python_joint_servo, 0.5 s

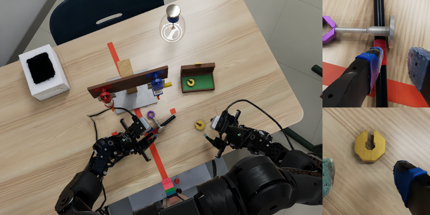R joints -27 50 -21 82 20 17 10, 183 -201 43, 56 46 -69, 65 -76 3, 46. L joints -31 -22 74 53 -27 -37 -5, 241 -25 36, 6 -80 -60, -96 -20 18, 21. Camera 76 21 1105, 21 -9 -97, -39 -92 0
right.servo_j([-0.475, 0.875, -0.367, 1.426, 0.353, 0.291, 0.175])
right.gripper.move(0.046)
left.servo_j([-0.542, -0.382, 1.289, 0.927, -0.470, -0.645, -0.082])
left.gripper.move(0.021)

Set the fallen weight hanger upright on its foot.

left.servo_j([-0.553, -0.307, 1.301, 0.835, -0.445, -0.640, -0.116])
left.gripper.move(0.018)
